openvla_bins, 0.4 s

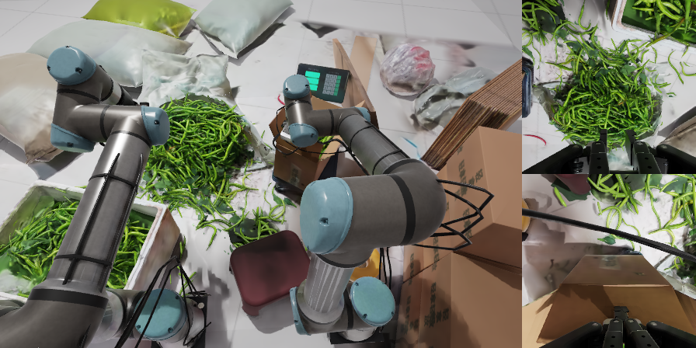R 142 -129 1084, 14 37 92, -86 -42 30, 1. L -370 -166 853, -2 13 99, -100 5 -3, 25. Camera 1228, 0 -57 -82

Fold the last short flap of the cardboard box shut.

137 121 142 128 128 128 1 128 128 128 128 128 128 70
